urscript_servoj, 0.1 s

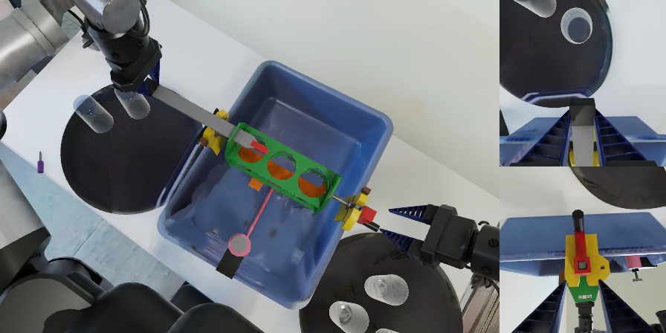R joints -65 -61 42 -62 -127 86 7, 430 -162 194, -8 74 -67, -100 -8 2, 44. L joints -98 93 -88 -80 111 88 -14, 383 423 217, -1 0 -100, 100 7 -1, 30. Camera 190 22 935, 23 16 -96, 57 -82 0
servoj([-1.1275, -1.0714, 0.7407, -1.0839, -2.2178, 1.5042, 0.1191]) # right
rq_move(145) # right
servoj([-1.7071, 1.6195, -1.5336, -1.3901, 1.9376, 1.5292, -0.2470]) # left
rq_move(181) # left

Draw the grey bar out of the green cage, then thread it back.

servoj([-1.6866, 1.6261, -1.5406, -1.2848, 1.9455, 1.5428, -0.1338]) # left
rq_move(255) # left
